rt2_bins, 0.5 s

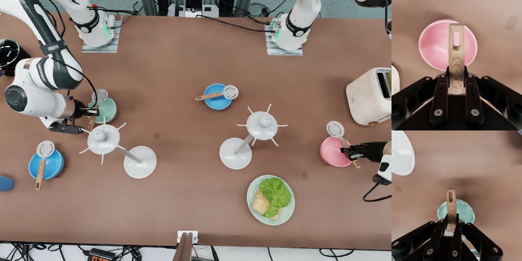R 481 -420 101, -29 11 -95, -13 -99 -8, 24. L 633 634 132, -30 -13 -94, 37 -93 1, 24. Camera 836 31 931, -32 0 -95, -2 100 0

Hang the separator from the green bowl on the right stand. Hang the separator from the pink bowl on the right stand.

0 131 128 145 147 116 144 255 100 97 156 128 128 128 255
